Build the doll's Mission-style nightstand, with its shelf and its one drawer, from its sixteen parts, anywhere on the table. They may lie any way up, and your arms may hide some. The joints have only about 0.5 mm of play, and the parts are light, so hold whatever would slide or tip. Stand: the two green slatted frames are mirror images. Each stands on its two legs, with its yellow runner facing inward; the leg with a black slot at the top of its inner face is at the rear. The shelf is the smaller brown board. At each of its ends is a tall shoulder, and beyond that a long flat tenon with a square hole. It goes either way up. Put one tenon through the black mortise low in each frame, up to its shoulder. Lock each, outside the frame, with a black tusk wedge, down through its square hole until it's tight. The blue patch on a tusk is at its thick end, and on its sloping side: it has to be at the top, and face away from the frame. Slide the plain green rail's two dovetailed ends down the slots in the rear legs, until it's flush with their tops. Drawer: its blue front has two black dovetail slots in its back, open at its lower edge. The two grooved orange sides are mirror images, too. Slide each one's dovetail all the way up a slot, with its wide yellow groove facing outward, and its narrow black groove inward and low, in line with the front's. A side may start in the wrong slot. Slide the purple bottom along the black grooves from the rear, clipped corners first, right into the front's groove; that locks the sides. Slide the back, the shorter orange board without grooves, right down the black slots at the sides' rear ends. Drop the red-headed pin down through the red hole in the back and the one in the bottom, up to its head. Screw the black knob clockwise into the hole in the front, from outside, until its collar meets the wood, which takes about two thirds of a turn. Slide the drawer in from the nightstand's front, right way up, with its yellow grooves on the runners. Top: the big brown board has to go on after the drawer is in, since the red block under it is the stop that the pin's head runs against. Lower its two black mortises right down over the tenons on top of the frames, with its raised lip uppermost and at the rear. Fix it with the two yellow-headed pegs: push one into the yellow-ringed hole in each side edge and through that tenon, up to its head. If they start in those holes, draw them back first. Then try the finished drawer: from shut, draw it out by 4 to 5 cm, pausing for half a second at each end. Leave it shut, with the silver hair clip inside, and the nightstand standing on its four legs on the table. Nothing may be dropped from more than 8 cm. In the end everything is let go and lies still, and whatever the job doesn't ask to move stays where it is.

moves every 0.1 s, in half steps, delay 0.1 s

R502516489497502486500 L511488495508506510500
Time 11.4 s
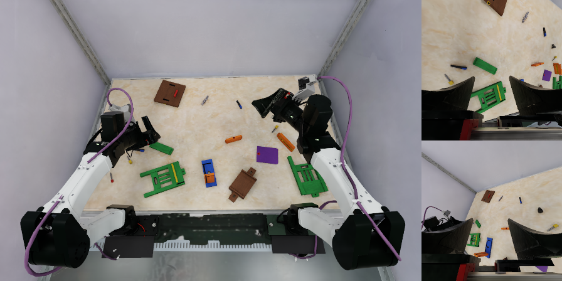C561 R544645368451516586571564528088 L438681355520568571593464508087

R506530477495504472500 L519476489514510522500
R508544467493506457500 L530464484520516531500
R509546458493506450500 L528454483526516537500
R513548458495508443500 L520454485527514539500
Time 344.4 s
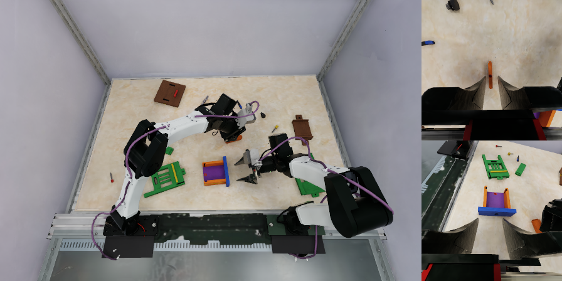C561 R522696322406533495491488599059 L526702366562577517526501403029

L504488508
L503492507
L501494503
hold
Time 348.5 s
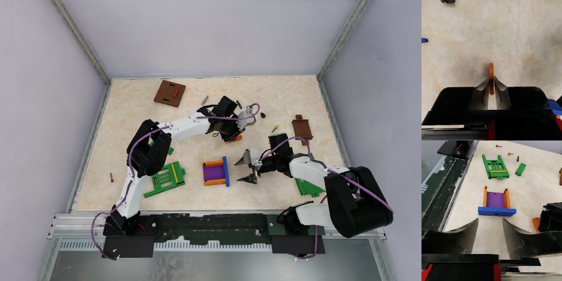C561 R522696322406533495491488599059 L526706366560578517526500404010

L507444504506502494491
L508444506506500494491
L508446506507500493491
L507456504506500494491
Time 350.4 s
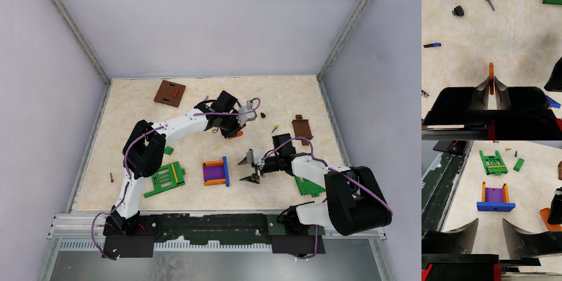C561 R527698324406535500496490599059 L526698366561577519528502404010

R536490493488498511500 L474416463502464497491
R534486489487498513500 L475426459503458495491
R537486488487500513500 L469452460501452496491
R527484492488500514500 L454478450497442501491
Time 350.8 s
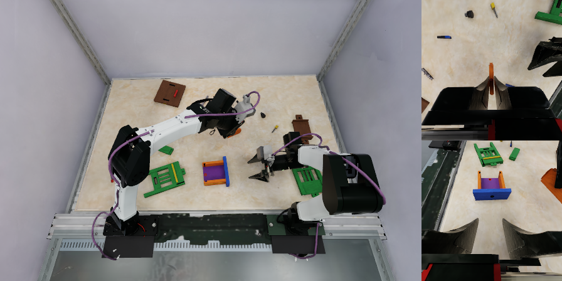C561 R536700326406535502500496600059 L522686361559575529542502409010

R513482492492500512500 L454474450499438497491
R494478487497496512500 L460464456504434493491
R488476492498496511500 L459464461506432492491
R489478498498498511500 L458470465506430492491
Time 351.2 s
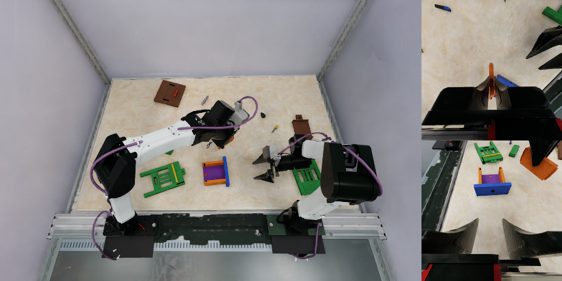C561 R540701325406534501501498600059 L515684350547578541565501424010

R490478501498500511500 L454480464507430493491
R492482502496500509500 L449492461506430494491
R493488500496500507500 L444498458504430498491
R496494499 L441502455504430498491
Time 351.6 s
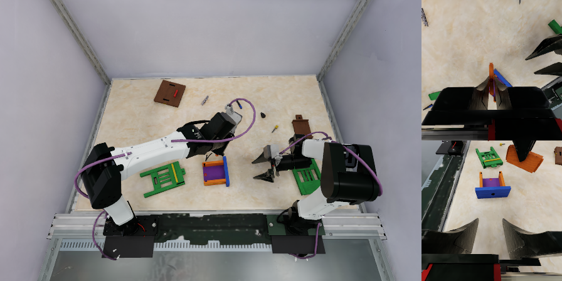C561 R539698325405530501501499600059 L510682343536576554583501444010

L437506458504428498491
L432518454503428499491
L429522455504428501491
L430530458505430503491
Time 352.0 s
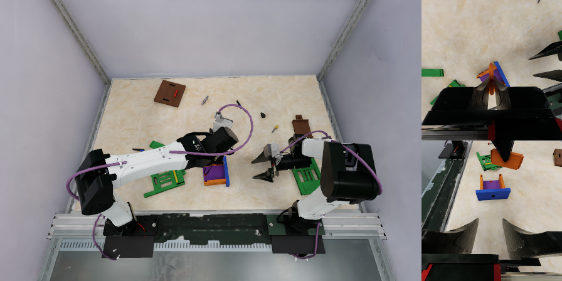C561 R539698325404529501501500600059 L505684335520577561595499470010

L431536459507434504491
L442526475508450503491
L447530482508458506491
L453532490508466506491
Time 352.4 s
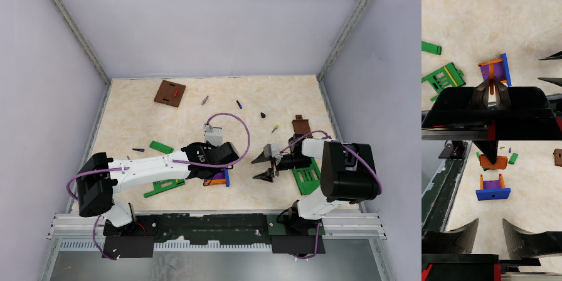C561 R539698325404529501501500600059 L500687329508577563599498490010

L459534489510470507491
L463532490509476508491
L467530495509482511491
L471530500509486511491
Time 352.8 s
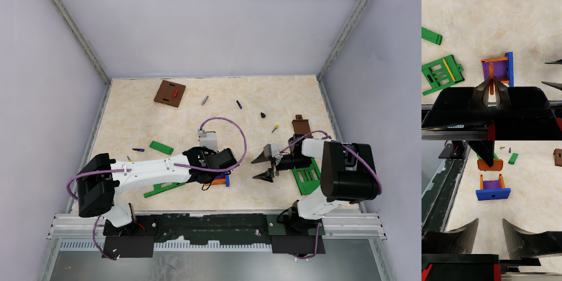C561 R539698325404529501501500600059 L497691327502577564600496502010

L472534503508488513491
L473536501507490514491
L476534503508492513491
L479532503509492511491
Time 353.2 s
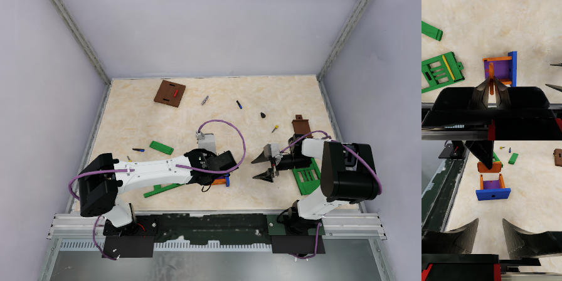C561 R539698325404529501501500600059 L496693327499578563600497505010

L481526504511494509491
L484520506511494509491
L486514507511494509491
L486512507511494509491
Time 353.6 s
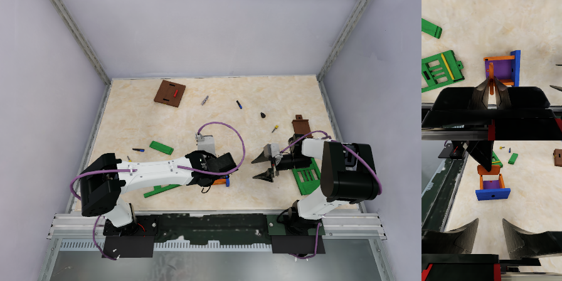C561 R539698325404529501501500600059 L495696326498578563600498506010

L486512507511496509491
L486510507511496509491
L486510507511496509491
L488506507507496507491
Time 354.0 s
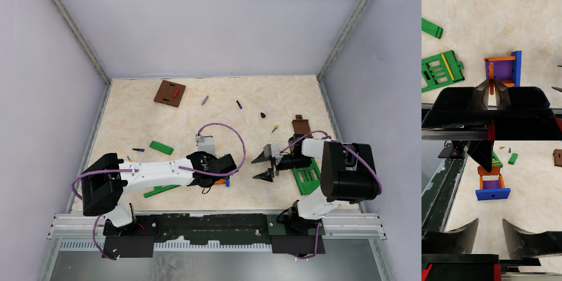C561 R539698325404529501501500600059 L495696326496576564600499507010

L491502506507498504491
L495498504
hold
hold
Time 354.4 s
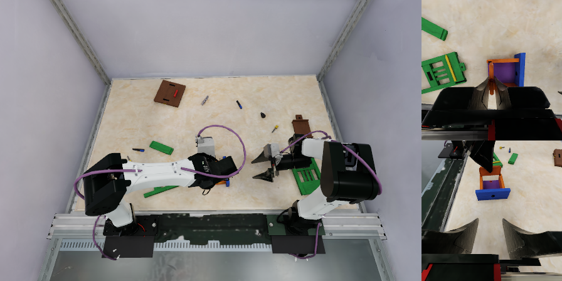C561 R539698325404529501501500600059 L493697327493574567600502508010

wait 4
L500500500497500498491
L498502503
L495504504496500495491
L494506506496498495491
L495504504496500495491
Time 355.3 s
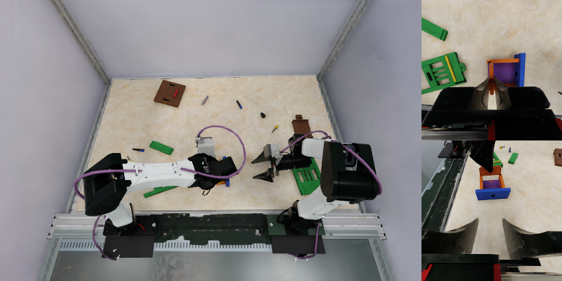C561 R539698325404530501501500600059 L493698327493574567600502508010

L498498503496500495491
L499498502496500495491
L499498502496500495491
L501498503496500495491
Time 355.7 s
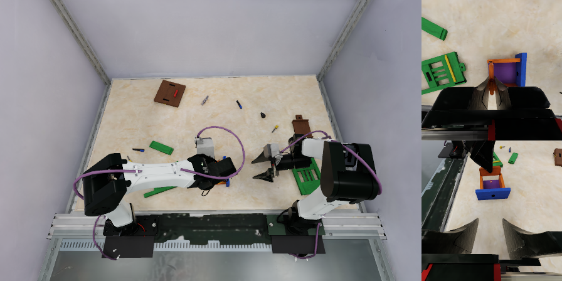C561 R539698325404530501501500600059 L493698327494574567600501508010

L501498503496500495491
L501498503495500497491
hold
hold
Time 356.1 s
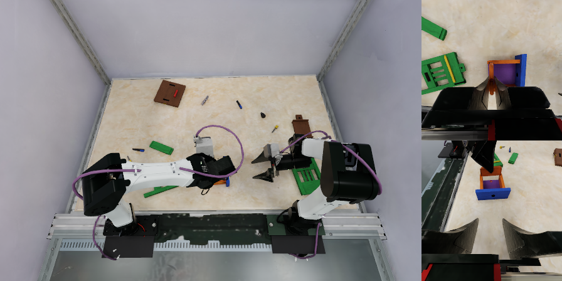C561 R539698325404530501501500600059 L493698328494574567600500509010

L502496497
L501496498
hold
hold
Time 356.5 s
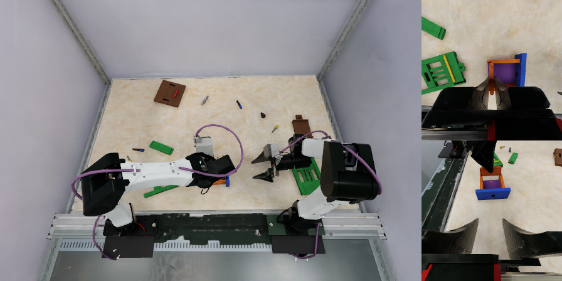C561 R539698325404530501501500600059 L493698328495575566600499508010

hold
hold
hold
hold
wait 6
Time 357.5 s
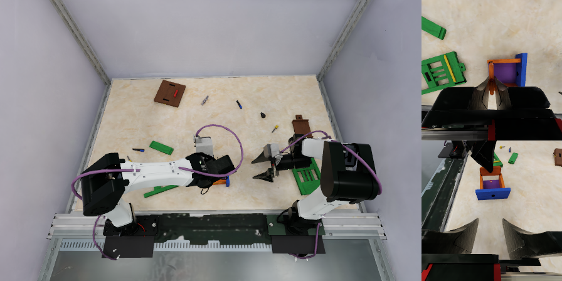C561 R539698325404530501501500600059 L492698327495575565600500508010

hold
L501498503
L501496506501498496491
L501498503
L501498503
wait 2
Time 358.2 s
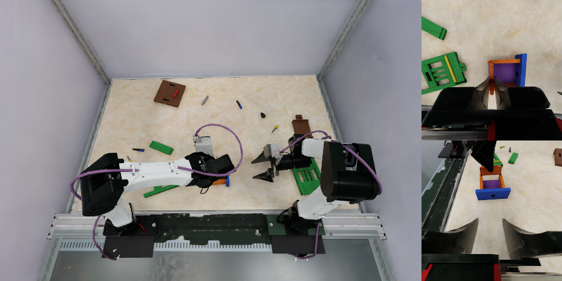C561 R539698325404530501501500600059 L492698328495575566600500508010

hold
hold
hold
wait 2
L498504499
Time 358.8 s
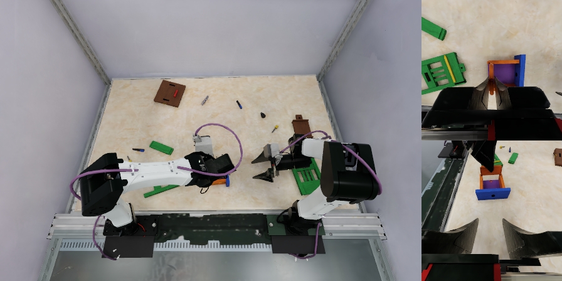C561 R539698325404530501501500600059 L493697328495575566600498509010

L497504498
L497504498
L497504498
L497504498
L497504498
L497502498
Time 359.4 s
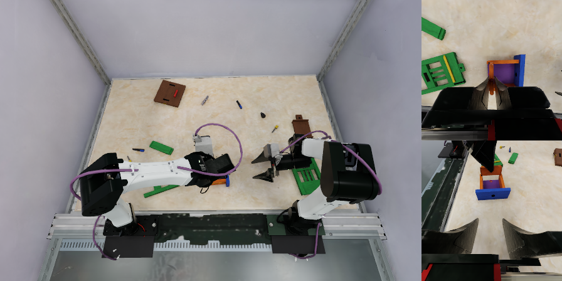C561 R539698325404530501501500600059 L493698328496575566600498509010

L498502499
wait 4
L498506499501500503491
L498512499498500506491
L498512499
L497518498498500506491
L497524498496502509491
L497524498496502509491
L497524498496502509491
L497522498497500508491
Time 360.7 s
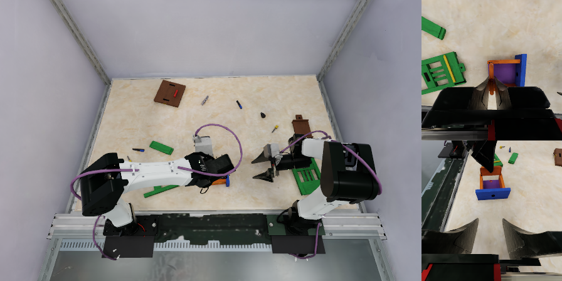C561 R539698325404530501501500600059 L492698328495576565600499509010

L497520498497500508491
L497518498498500506491
L497518498498500506491
L497518498498502506491
L497516498498502506491
L497516498498500506491
L497516498498500506491
L497516498498500506491
L497516498498500506491
L497516498498500506491
L497516498498500506491
L497512498
L499506497499500502491
L499502497
L501498498500500500491
L501492498501500498491
L501488498501500496491
L501488498
L500490500
L501488498
L501488498
L501488498
L501490498
L501490498
L501490498
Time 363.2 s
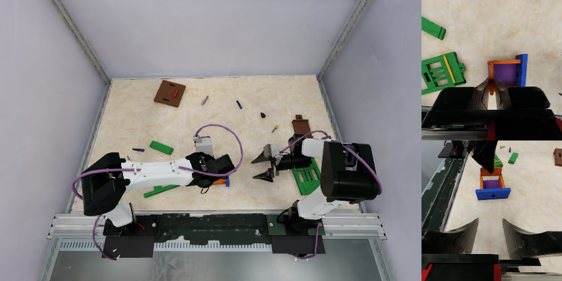C561 R539698325404530501501500600059 L492699328495575565600500509010

L500490500
L500492500
L500496500
hold
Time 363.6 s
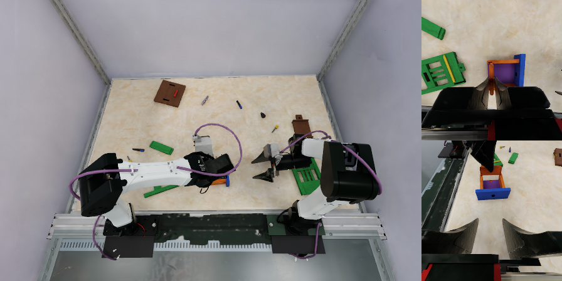C561 R539698325404530501501500600059 L493698328496575565600498509010

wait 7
L497502501503500502491
L497504501506500502491
L497506501506500502491
L499502502506500502491
L506496506507500500491
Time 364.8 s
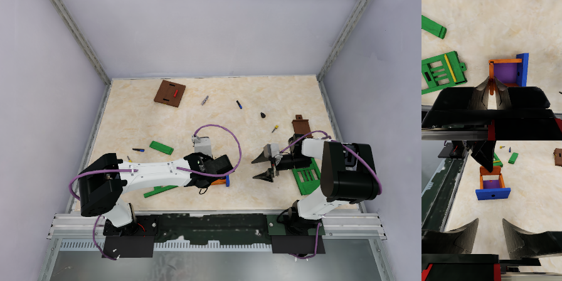C561 R539698325404530501501500600059 L491699327495576565600499509010

L508494506508500498491
L508494506508500498491
L508494506507500497491
L507496504
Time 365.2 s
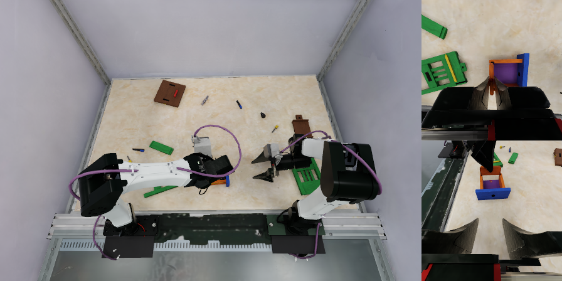C561 R539698325404530501501500600059 L491699327495575566600499509010

L505496503
L503498502
hold
hold
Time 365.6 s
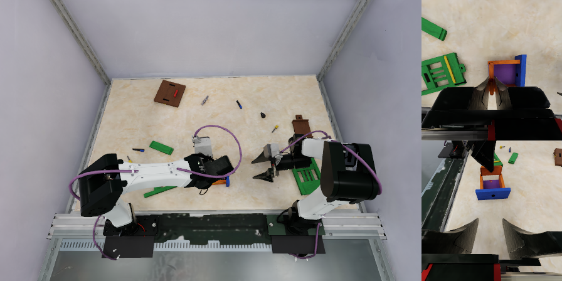C561 R539698325404530501501500600059 L492698328496574567600498509010

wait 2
L498506499498500503491
L497512498498500506491
L497518498497500508491
L495524497496500509491
L495522497496500509491
L495516497497500508491
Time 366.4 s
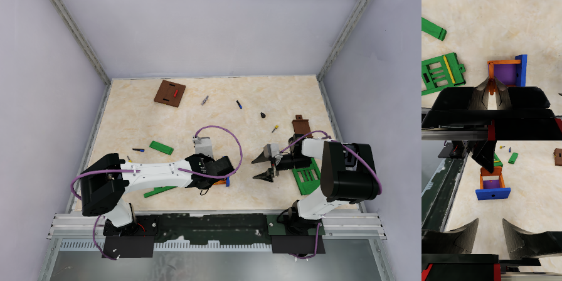C561 R539698325404530501501500600059 L492699328495574567600499509010

L497512498
L497508498
L497508498
L496508499
L496508499
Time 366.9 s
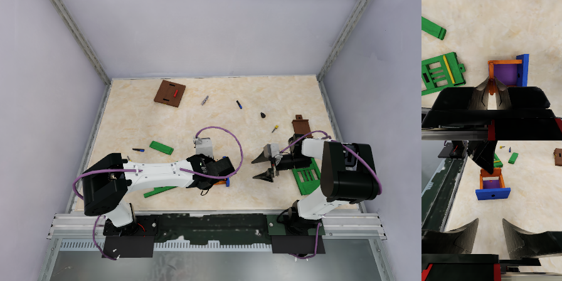C561 R539698325404530501501500600059 L492700328494574567600500509010

L498504499
hold
hold
hold
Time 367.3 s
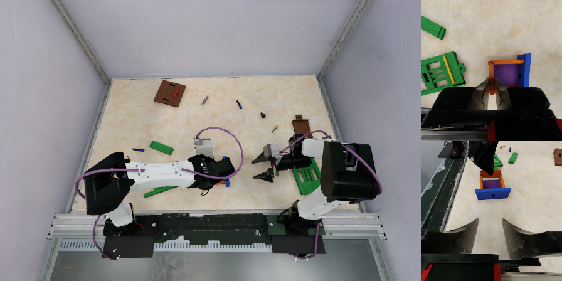C561 R539698325404530501501500600059 L492701328493574567600502509010

hold
L502496501
L502496501
L502496501
L502496501
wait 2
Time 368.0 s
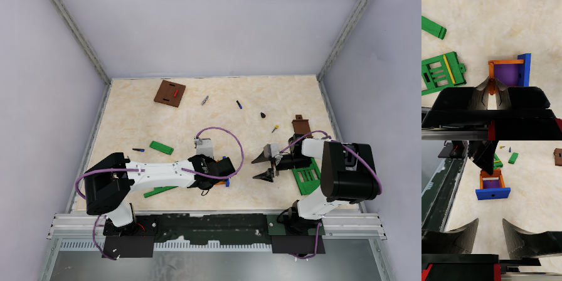C561 R539698325404530501501500600059 L492701328493574567600502509010

hold
L504504501501500496491
L504510501
L503516499502500494491
L501522498502500494491
L500528500502500494491
L498532499502500494491
L500528500
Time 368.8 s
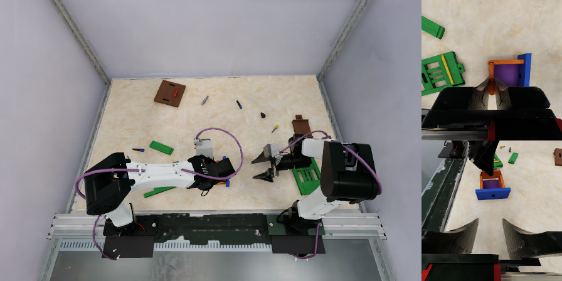C561 R539698325404530501501500600059 L492702328494574567600501509010

L500526500
L498524499
L498524499
L498522499
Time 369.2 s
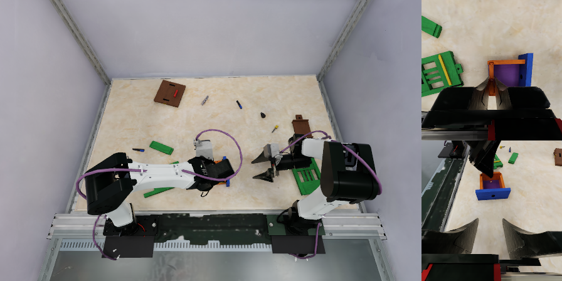C561 R539698325404530501501500600059 L492704328494574567600500509010

L498520499
L497518498
L497516498
L497516498
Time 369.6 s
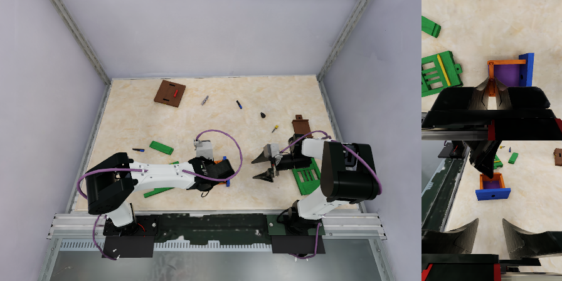C561 R539698325404530501501500600059 L492705328494574567600499509010

L497512498
L498508499
L498504499
L498504499
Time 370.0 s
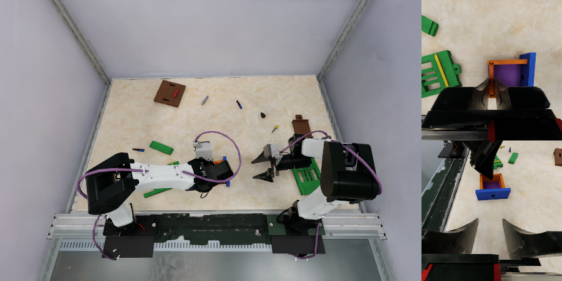C561 R539698325404530501501500600059 L492706328495573568600498509010

L498504499
L498504499
L498504499
L498504499
L498504499
L498504499
L498504499
L498504499
L498502499
L500500500
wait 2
L500500500500500500515
L500500500500500500515
L500500500500500500514
L502494501
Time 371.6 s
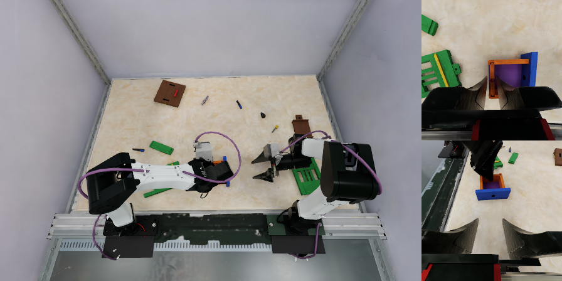C561 R539698325404530501501500600059 L492707328494574567600499509024

L503490502
L503490502
L503490502
L503480502
L503470499
L503456499
L504440501
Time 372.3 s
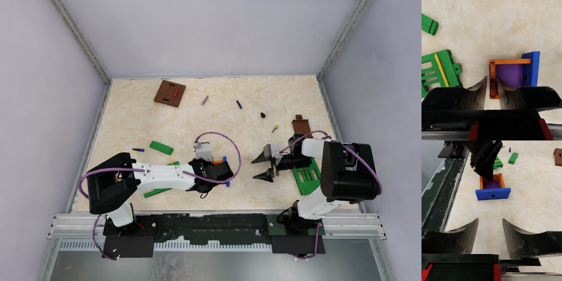C561 R539698325404530501501500600059 L491707327493574567600501509024

L509428501
L507426500
L503444499
L499462497
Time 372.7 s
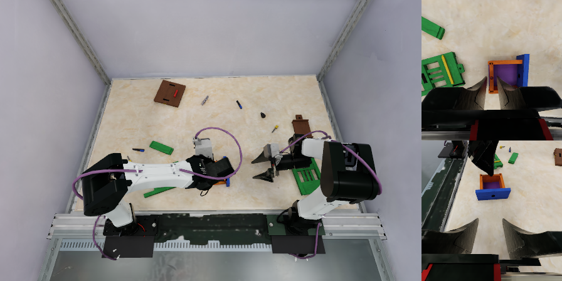C561 R539698325404530501501500600059 L492699328495573568600499509024

L498476496
L499480497
L504478498
L506478499
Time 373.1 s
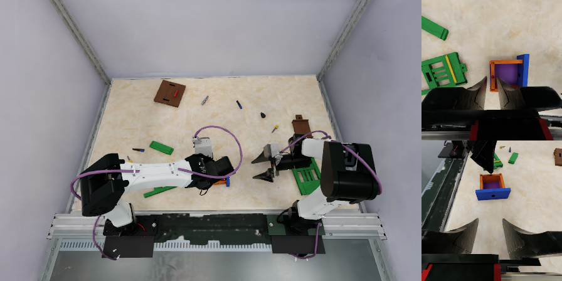C561 R539698325404530501501500600059 L491699328494574567600500509024

L507478500
L507484500
L503492499
hold
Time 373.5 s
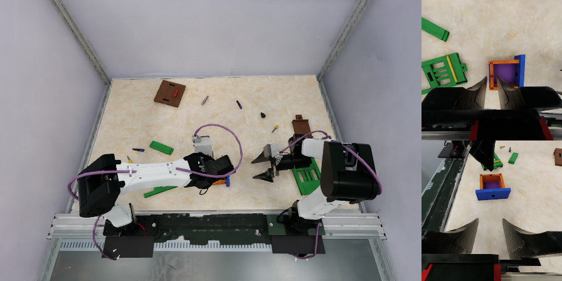C561 R539698325404530501501500600059 L492696328495573568600498509024

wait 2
L480488501498498499500
L460472502494498498500
L431470502489494498500
L406480500484494499500
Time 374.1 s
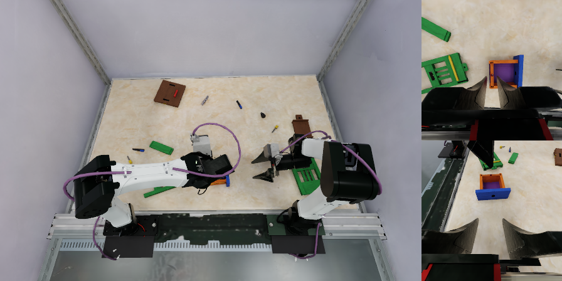C561 R539698325404530501501500600059 L491692328497573568599495510024

L394504496479494505500
L390524489476498510500
L396528486473500511500
L399530485474502509500
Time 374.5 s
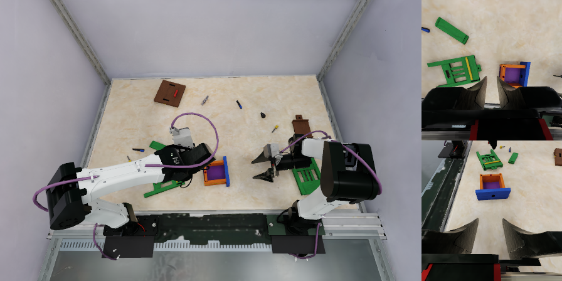C561 R539698325404530501501500600059 L476687330495577564598492518024

L399528485474502507500
L400530484474504507500
L403532483472504505500
L403536483472504505500
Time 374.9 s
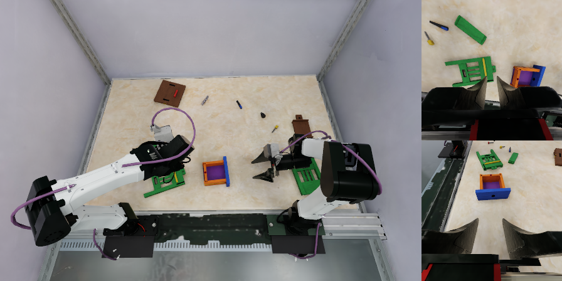C561 R539698325404530501501500600059 L460686330492581558597492524024

L406538483472506505500
L409538482471508504500
L411536481472508503500
L414536481473510501500
